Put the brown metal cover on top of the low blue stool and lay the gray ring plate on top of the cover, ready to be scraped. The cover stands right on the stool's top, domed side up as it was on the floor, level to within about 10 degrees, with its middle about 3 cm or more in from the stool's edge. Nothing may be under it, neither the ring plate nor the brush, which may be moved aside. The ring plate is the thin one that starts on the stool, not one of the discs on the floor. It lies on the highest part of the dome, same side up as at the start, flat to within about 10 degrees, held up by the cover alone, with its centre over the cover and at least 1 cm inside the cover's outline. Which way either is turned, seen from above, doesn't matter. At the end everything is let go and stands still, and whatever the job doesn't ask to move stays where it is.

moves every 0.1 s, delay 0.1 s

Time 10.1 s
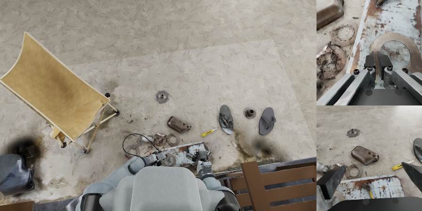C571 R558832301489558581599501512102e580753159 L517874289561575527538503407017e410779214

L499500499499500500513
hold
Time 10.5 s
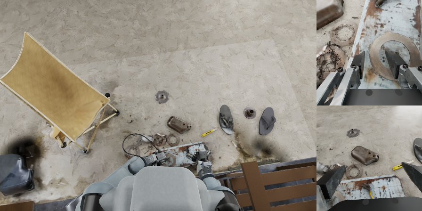C571 R558832301489558581599501512102e580753159 L517874288561575527538502407040e410779214

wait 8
L500499500
L500498500
hold
hold
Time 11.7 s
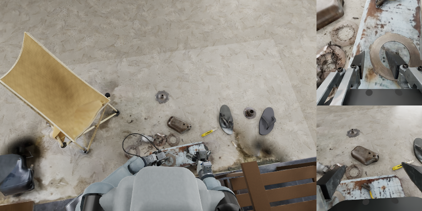C571 R558832301489558581599501512102e580753159 L517874289561575527538502407040e410779214

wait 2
L499503500
L498506501
L499505501
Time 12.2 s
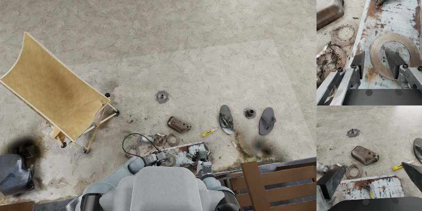C571 R558832301489558581599501512102e580753159 L516874288561575526538502407040e410779214

L500502501501500500460
L500502501501500500461
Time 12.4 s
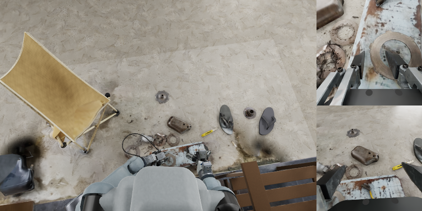C571 R558832301489558581599501512102e580753159 L516875289561575527538502407034e410779214

L500502499500500500471
L500501499500500500481
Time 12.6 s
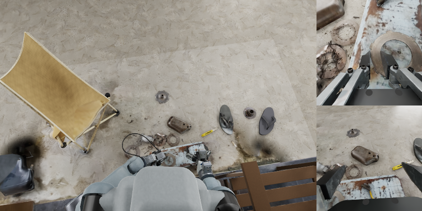C571 R558832301489558581599501512102e580753159 L516875289561574527538503407020e410779214

L500501499500500501482
L500501499500500501482
hold
